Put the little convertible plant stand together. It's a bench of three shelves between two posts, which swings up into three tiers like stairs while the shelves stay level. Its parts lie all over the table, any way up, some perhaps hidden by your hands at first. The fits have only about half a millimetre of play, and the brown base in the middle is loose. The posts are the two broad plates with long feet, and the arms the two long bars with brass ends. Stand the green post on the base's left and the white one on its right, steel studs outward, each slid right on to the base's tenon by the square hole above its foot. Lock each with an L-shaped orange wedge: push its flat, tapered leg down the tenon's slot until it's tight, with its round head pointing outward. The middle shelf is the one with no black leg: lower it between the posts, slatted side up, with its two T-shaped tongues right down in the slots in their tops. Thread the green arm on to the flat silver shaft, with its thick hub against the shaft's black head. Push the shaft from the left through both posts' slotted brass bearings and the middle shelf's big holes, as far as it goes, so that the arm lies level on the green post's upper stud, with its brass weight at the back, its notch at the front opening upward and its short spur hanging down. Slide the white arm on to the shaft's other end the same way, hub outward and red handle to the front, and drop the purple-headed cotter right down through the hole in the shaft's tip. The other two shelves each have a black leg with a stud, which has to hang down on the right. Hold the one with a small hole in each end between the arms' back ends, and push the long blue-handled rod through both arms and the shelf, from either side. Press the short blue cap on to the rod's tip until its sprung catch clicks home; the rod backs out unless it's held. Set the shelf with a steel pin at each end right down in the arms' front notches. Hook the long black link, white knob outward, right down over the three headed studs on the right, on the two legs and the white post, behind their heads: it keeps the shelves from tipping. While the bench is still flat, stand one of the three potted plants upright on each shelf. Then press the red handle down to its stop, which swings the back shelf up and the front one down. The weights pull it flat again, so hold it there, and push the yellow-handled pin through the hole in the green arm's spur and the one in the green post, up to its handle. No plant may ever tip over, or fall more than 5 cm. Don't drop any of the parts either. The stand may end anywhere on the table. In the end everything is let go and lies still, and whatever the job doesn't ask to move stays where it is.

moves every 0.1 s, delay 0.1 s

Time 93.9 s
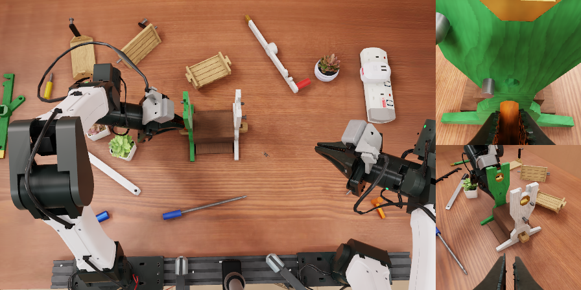C573 R541662300420541545549501587006 L475704326587549502503500400012

L502496500
L500495499
L499494500
L498494501
L498494502
L499494502
L500494502
L500494502
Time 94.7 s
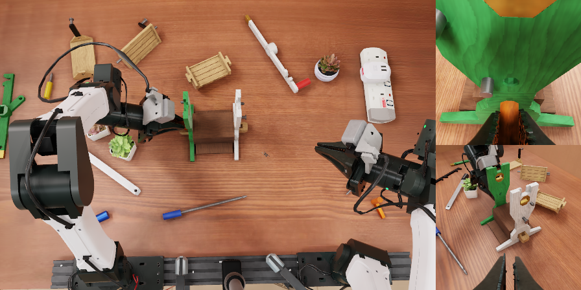C573 R541662300420541545549501587006 L475704326587550502502500400012

L500494502
L500494502
L500495502
L500495502
L500495502
L500496502
